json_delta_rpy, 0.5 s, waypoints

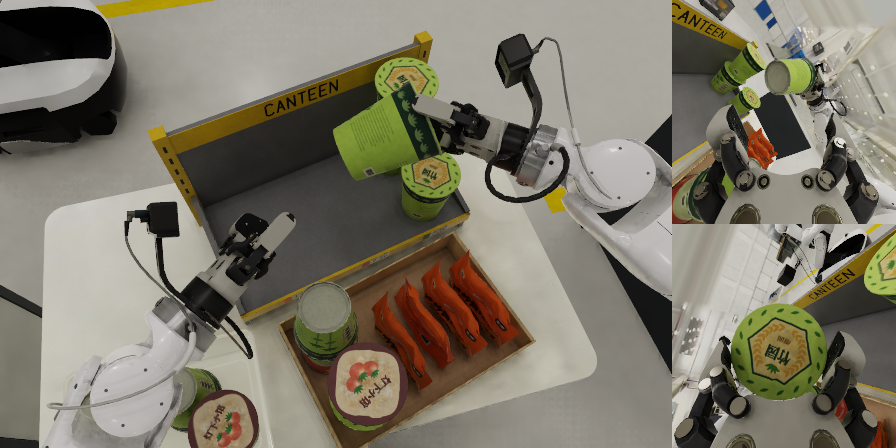R 563 -156 404, 69 73 -5, 31 -35 -88, 116. L 477 57 378, 60 -80 7, -46 -27 84, 103. Camera 196 63 897, 44 -13 -89, -28 -96 0

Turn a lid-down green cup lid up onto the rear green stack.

{"right": {"position": {"x": 73.5, "y": -33.0, "z": 24.6}, "rotation": {"roll": -31.8, "pitch": 1.3, "yaw": -3.1}, "grip": 0.59}, "left": {"position": {"x": -45.7, "y": -0.4, "z": -39.7}, "rotation": {"roll": 33.3, "pitch": -3.4, "yaw": -5.9}}}
